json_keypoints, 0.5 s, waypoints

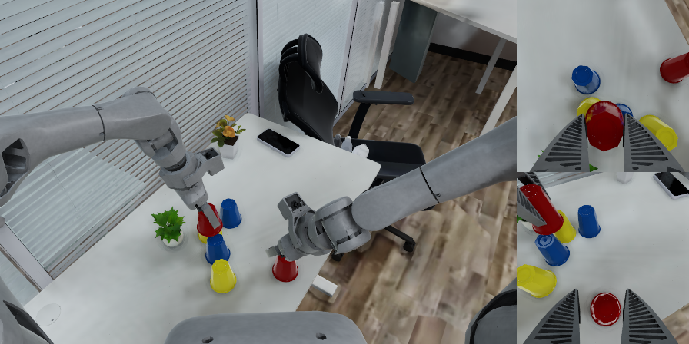R 461 -58 111, 44 25 -86, 48 -88 0, 72. L 551 134 131, 13 -18 -97, -83 -56 -1, 59. Camera -56 3 899, 71 -1 -71, -2 -100 -2
{"right": {"points": [408.2, -87.2, 214.2, 439.1, -17.6, 110.8, 483.2, -97.8, 110.5]}, "left": {"points": [534.9, 156.1, 248.3, 517.6, 111.8, 131.2, 583.5, 156.0, 131.6]}}

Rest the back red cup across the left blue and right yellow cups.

{"right": {"points": [401.1, -98.3, 212.4, 430.1, -28.6, 108.5, 475.8, -108.1, 108.4]}, "left": {"points": [532.8, 153.4, 237.1, 515.5, 108.7, 120.3, 579.6, 153.2, 119.9]}}
